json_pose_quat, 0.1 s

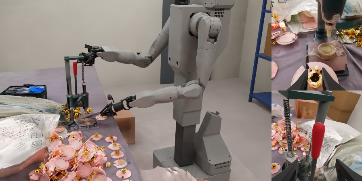R 778 -94 417, 65 74 -18, 76 -62 20, 56. L 685 63 99, 94 -10 -31, -11 -99 0, 20. Base. Camera 1051 1800 906, -31 -89 -34, -94 33 0
{"right": {"position": [0.778, -0.094, 0.417], "rotation": [0.202, -0.665, -0.385, -0.608], "gripper": 0.056}, "left": {"position": [0.685, 0.063, 0.099], "rotation": [0.031, 0.809, -0.044, 0.586], "gripper": 0.020}, "base": [0.000, 0.000, 0.000]}

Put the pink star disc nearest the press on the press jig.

{"right": {"position": [0.781, -0.091, 0.415], "rotation": [0.206, -0.663, -0.388, -0.606]}, "left": {"position": [0.688, 0.054, 0.097], "rotation": [0.037, 0.809, -0.051, 0.585], "gripper": 0.006}}
